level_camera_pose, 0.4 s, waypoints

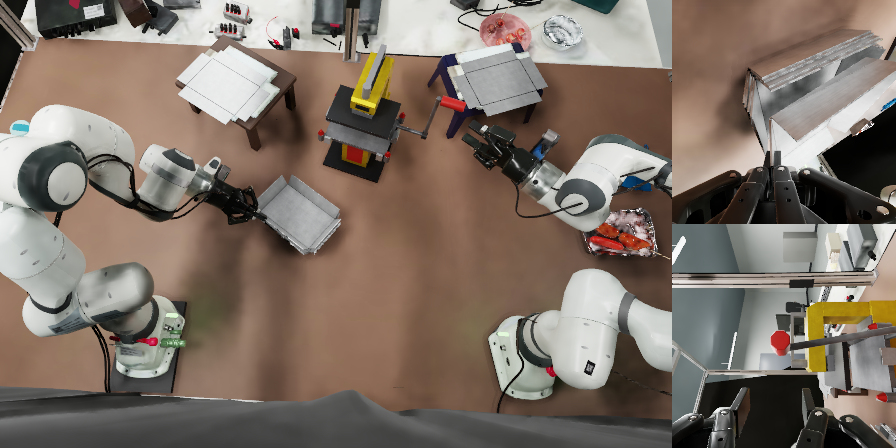R 343 915 578, -76 0 65, 0 100 0, 51. L -196 1194 461, 81 51 -29, 54 -47 70, 3. Camera 1286, 2 94 35, 100 -2 0
R586729394424500565500600500051 L451798365581551471554453570003

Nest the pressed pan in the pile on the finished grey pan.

R586729394424500565500600500052 L451804366581552472555453569002
